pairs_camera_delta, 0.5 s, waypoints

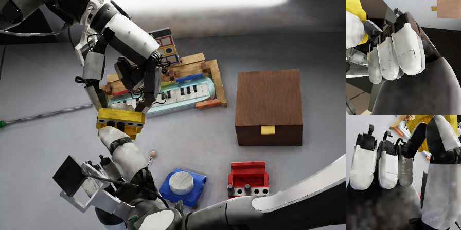R -99 28 638, 7 -91 41, 24 -39 -89, 5, tips 40 86 64, 42 56 72, 22 76 5, 36 77 -8, 48 76 -26. L -84 -10 678, -2 92 -40, 97 11 21, 42, tips 37 -100 66, 37 -32 69, 23 -70 6, 37 -68 -8, 51 -65 -21. Camera 719, -22 -59 -77

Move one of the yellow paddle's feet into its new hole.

R: position x=-1 y=+2 z=-5 rotation rx=+1.3 ry=+0.1 rz=-0.2 grip=-5 thumb thumb_x=+0 thumb_y=+0 thumb_z=+0 index index_x=+0 index_y=+0 index_z=+0 | L: position x=+1 y=+1 z=-3 rotation rx=-0.7 ry=+0.8 rz=+1.0 grip=-42 thumb thumb_x=+0 thumb_y=+0 thumb_z=+0
